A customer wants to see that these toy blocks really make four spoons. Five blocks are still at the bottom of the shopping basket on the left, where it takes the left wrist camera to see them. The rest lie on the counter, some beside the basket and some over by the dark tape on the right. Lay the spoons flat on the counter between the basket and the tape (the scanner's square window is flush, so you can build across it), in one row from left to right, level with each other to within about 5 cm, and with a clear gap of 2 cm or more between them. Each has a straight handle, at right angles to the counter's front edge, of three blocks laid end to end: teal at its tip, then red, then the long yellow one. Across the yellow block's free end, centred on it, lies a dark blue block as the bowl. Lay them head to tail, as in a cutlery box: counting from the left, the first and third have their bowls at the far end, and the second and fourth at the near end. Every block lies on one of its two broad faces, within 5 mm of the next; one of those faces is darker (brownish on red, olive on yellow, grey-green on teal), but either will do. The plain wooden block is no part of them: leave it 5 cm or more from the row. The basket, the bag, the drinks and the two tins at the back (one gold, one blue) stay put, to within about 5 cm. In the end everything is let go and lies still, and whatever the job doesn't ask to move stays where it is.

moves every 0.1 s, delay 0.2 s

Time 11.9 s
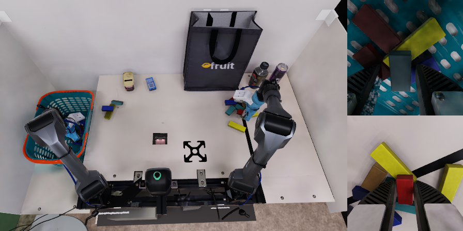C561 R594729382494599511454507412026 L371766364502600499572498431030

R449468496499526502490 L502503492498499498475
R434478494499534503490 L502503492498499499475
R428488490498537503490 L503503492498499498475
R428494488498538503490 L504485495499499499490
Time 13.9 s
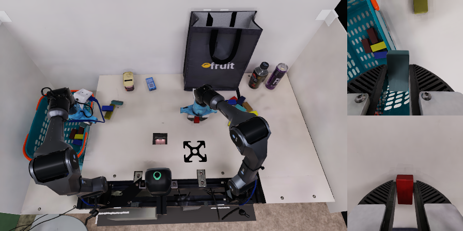C561 R530726371500600509400501499026 L413710358499599515594506467026

R500498502 L577511469493484493490
R500498503 L576513469492483495490
R501498503 L575513469491483496490
R501498503 L563524472489483500490
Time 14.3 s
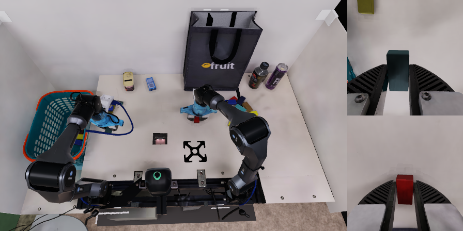C561 R530726371500600509400501499026 L440712352505599512598497483026

R500497502 L550534476488484503490
R500497502 L529537486492489503490
R500498503 L516537494496493501490
R501498503 L505525498499497500490
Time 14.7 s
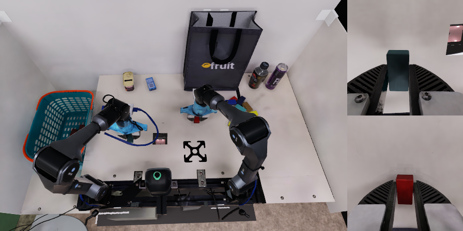C561 R530726371500600509400500499026 L459721345503600502600497499026

R501497503 L501515497
R500497502 L499506496
R500498502 L499504495
R500498503 L498504495
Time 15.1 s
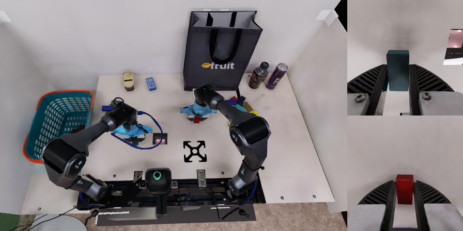C561 R530726371500600509400500499026 L461727346503600502600497501026

R501497503 L498504495
R501497503 L498504495
R500498503 L498504495
R500498502 L498504495
R500497503 L498503496
R500497503 L499502497
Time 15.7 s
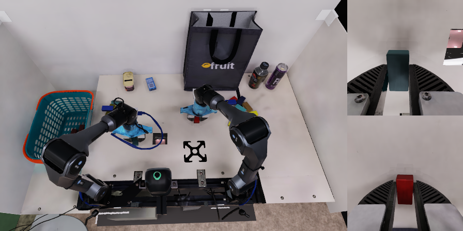C561 R530726371500600509400501499026 L460727345503600502600497502026

R500497503
R500497503
R500497503
R500498502
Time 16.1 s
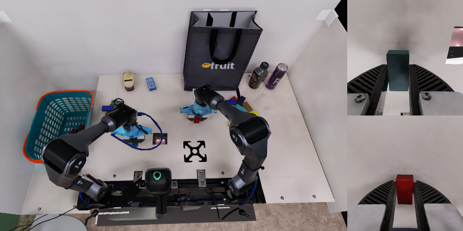C561 R531726371501600509400501499026 L460727345502600501600498502026

R500498502
R500498502
R500498502
R499498502
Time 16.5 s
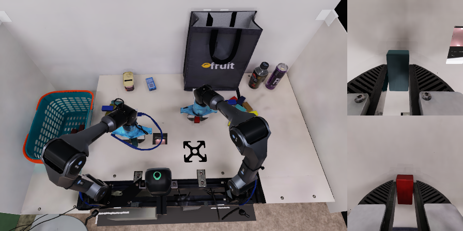C561 R531726371502600510400502499026 L460728345502600501600498502026

R496501498 L501506500
R494503495502500501490 L501512500
R494512495 L502516500
R495521496500500500490 L502517500
R497515498 L502511501
R499509499 L501505501
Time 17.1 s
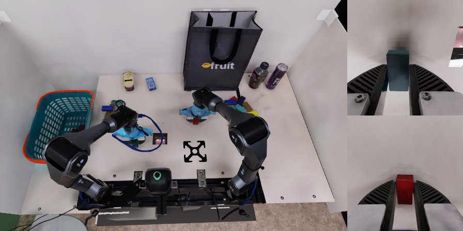C561 R529729370501599511400501498026 L460732344502600501600498501026

R501504499500500500514 L501501501500500500514
R501502499500500500513 L501500500500500500514
R501502499500500500510 L500500500500500500511
R501502499
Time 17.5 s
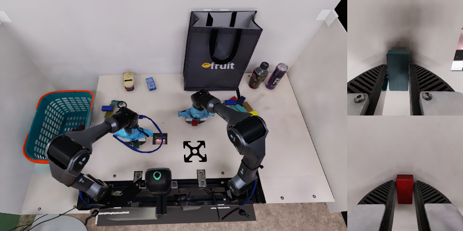C561 R528731370501599511400501498036 L460733345502600501600498501036

R501502498
R501502498
R501501498
R501501499
R501501499
R504484498499496499500 L497483502
R507467498499492499500 L494465504501500499500
R531463495498478497506 L473458514503501499506
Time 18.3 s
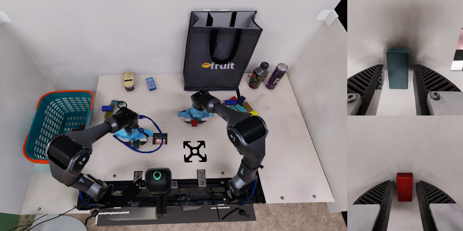C561 R528731370501599511400501498037 L461733345502600501600498501038

R554466491496467496506 L452458523503501500506
R571478487495460495500 L435467530504502501500
R578487483494457495500 L428473533504502501500
R580493480493456496500 L425477535505503501500
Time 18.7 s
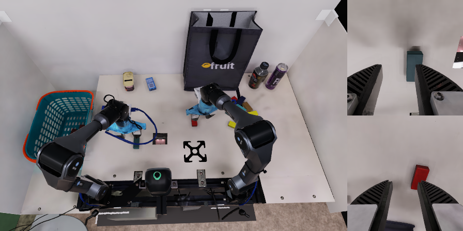C561 R544720371502600509405505469042 L449721351504600504600496503043

R579493481493455497500 L424478536505504501500
R575494482495457498500 L424481536505504501500
R571494483496458498500 L425485535504504501500
R547507487496470500500 L426490535504503501500
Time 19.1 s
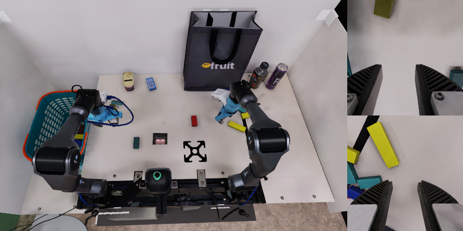C561 R576718367504600503435505424042 L419715364502599511600498501043

R525519491496481501500 L426492535505503500500
R508517495497492502500 L427499535504503500500
R501512496498497502500 L427505535504503499500
R499505498 L437526530504503499500
